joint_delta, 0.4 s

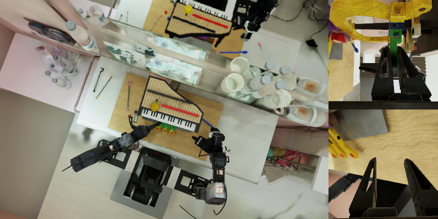R joints 16 105 -97 64 27 37, 300 -158 146, 12 50 -86, -22 -83 -52, 35. L joints -42 87 -33 -55 1 -87, 307 70 234, 75 -66 -1, 0 -1 100, 8. Camera 329 46 1296, 6 2 -100, 36 -93 0

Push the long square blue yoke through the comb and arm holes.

R416541496521565586499 L501496498505499498492
